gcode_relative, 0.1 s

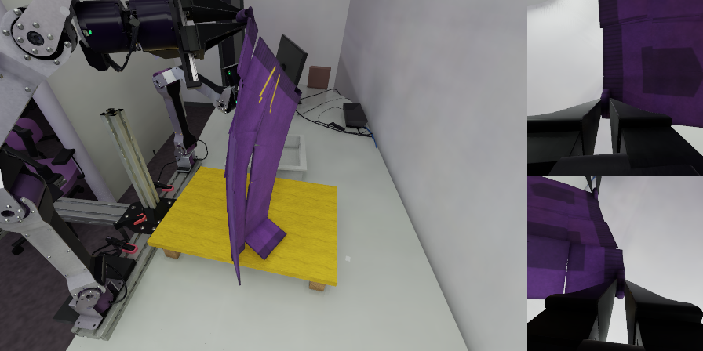R 353 -102 633, 92 40 2, -20 42 88, 12. L 432 100 461, 79 -50 34, -6 -62 -79, 12. Camera 436 -492 679, -10 76 -64, 99 13 0

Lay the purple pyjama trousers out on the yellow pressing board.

T1 G91 G1 X0.0 Y0.0 Z0.0 A0.0 B0.0 C0.0 S0.0
T2 G91 G1 X0.1 Y0.6 Z1.7 A0.1 B0.0 C0.2 S0.0
